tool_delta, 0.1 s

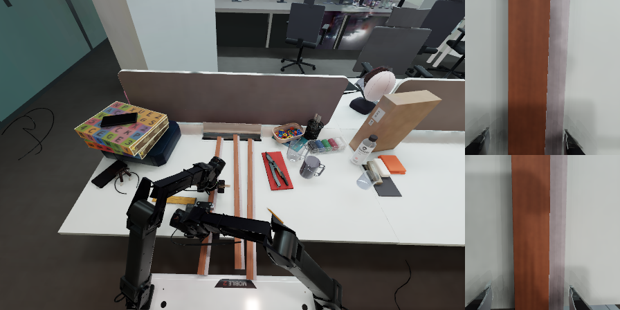R -94 789 279, 3 95 30, 100 -2 -5, 53. L -84 794 472, 0 95 30, 100 1 -4, 48. Camera 813, 1 76 66, 100 -2 0

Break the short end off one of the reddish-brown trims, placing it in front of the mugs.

R500500503500500500459 L500501503499500500461
